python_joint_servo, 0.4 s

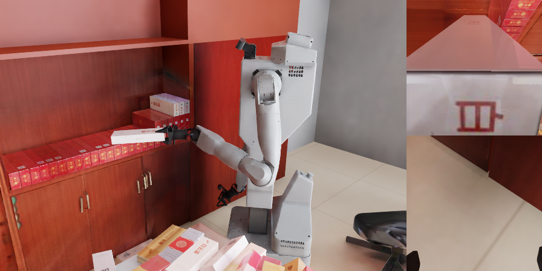R joints -3 -7 -2 7 -4 38 9, 291 -317 -237, 74 1 -67, 1 -100 0, 89. L joints -7 32 -15 -124 -73 38 22, 562 251 475, 99 16 -6, -5 -2 -100, 43. Torso joints -385. Base. Camera 19 1997 1138, 16 -93 -34, -99 -17 0
right.servo_j([-0.054, -0.116, -0.034, 0.116, -0.070, 0.662, 0.156])
right.gripper.move(0.089)
left.servo_j([-0.127, 0.552, -0.269, -2.172, -1.269, 0.664, 0.385])
left.gripper.move(0.043)
torso.move(-0.385)
base.move(0.000, 0.000, 0.000)

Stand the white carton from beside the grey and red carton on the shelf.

left.gripper.move(0.036)
base.move(0.004, -0.002, -0.039)
